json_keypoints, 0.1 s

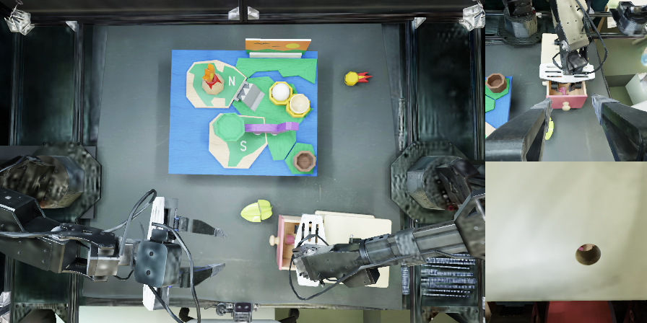R -143 -145 34, 1 -9 -100, -100 7 -2, 32. L -105 35 335, -12 -87 -48, -99 7 12, 37. Camera 6 -14 861, 5 2 -100, 0 -100 -2
{"right": {"points": [-144.7, -134.1, 153.8, -117.0, -147.0, 34.9, -168.8, -143.3, 33.8]}, "left": {"points": [-91.0, 139.2, 392.4, -133.5, 36.6, 338.7, -76.7, 32.6, 332.0]}}

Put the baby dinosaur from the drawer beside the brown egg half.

{"right": {"points": [-143.4, -133.9, 148.3, -116.5, -147.0, 29.2, -168.7, -143.1, 28.5]}, "left": {"points": [-91.1, 139.2, 392.5, -133.6, 36.6, 338.7, -76.6, 32.7, 331.8]}}
